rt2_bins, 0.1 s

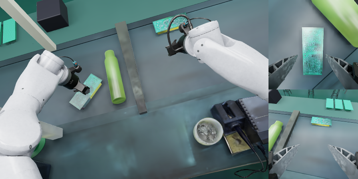R 564 -208 182, 58 7 -81, 14 -99 1, 82. L 559 260 58, 7 -7 -100, -72 -69 0, 82. Camera 141 -47 857, 39 8 -92, -21 -96 -17

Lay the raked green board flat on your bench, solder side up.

0 128 128 128 128 128 128 2 129 128 125 128 128 128 0
